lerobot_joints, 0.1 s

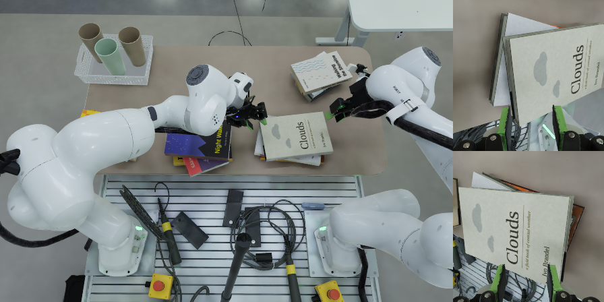R joints 16 -38 -21 -151 17 111 -16, 342 -345 179, -1 49 -87, 15 -86 -49, 46. L joints -30 -9 -24 -134 -39 148 -30, 318 -87 172, 5 -52 -85, 9 -85 52, 45. Camera -215 16 1171, 40 0 -92, 0 -100 0
{"right_j1.pos": 16.2, "right_j2.pos": -37.9, "right_j3.pos": -21.4, "right_j4.pos": -150.9, "right_j5.pos": 17.2, "right_j6.pos": 111.4, "right_j7.pos": -16.0, "right_grip.pos": 53, "left_j1.pos": -29.9, "left_j2.pos": -8.9, "left_j3.pos": -23.8, "left_j4.pos": -134.0, "left_j5.pos": -38.6, "left_j6.pos": 148.1, "left_j7.pos": -30.0, "left_grip.pos": 52}

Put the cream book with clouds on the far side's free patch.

{"right_j1.pos": 16.2, "right_j2.pos": -36.9, "right_j3.pos": -22.7, "right_j4.pos": -150.7, "right_j5.pos": 17.9, "right_j6.pos": 110.4, "right_j7.pos": -16.5, "right_grip.pos": 52, "left_j1.pos": -30.1, "left_j2.pos": -8.0, "left_j3.pos": -24.5, "left_j4.pos": -133.5, "left_j5.pos": -38.3, "left_j6.pos": 149.1, "left_j7.pos": -30.6, "left_grip.pos": 52}
